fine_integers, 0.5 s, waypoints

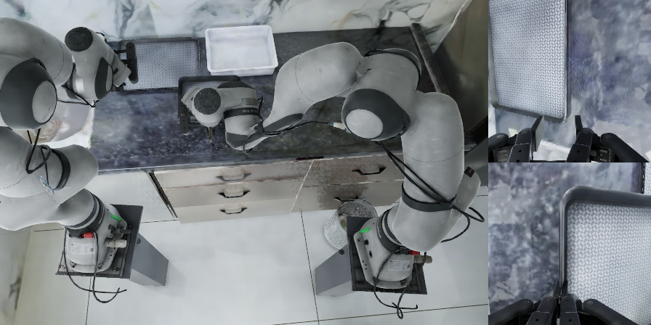R 375 124 98, 41 9 -91, 90 11 42, 4. L 489 443 170, 40 6 -91, -90 -13 -41, 41. Camera -280 -11 1125, 44 1 -90, 5 -100 1
37521,12408,9807,18744,21302,5038,358,48928,44341,17009,-21120,18378,-3925,4050

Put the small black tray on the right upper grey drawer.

36876,10647,11098,18559,21352,4496,41,48934,44342,17014,-21117,18375,-3929,4032
